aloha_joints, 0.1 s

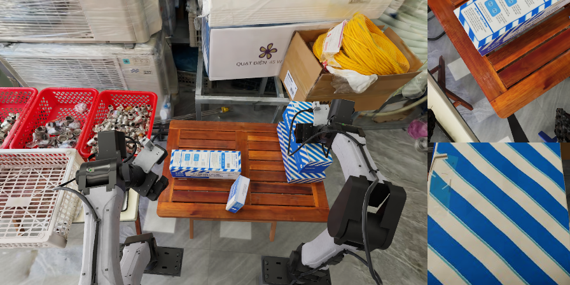R joints -10 97 73 -30 -11 -14, 441 -277 151, 60 8 -80, 13 -99 0, 89. L joints 15 55 59 -73 21 40, 199 222 206, 41 -25 -87, -50 -86 1, 93. Camera -81 39 867, 53 2 -85, 8 -100 2
[0.254, 0.954, 1.027, -1.272, 0.361, 0.704, 0.99, -0.179, 1.697, 1.274, -0.520, -0.188, -0.252, 0.94]

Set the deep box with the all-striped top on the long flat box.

[0.254, 0.954, 1.027, -1.272, 0.361, 0.704, 1.00, -0.187, 1.652, 1.236, -0.382, -0.194, -0.237, 0.74]
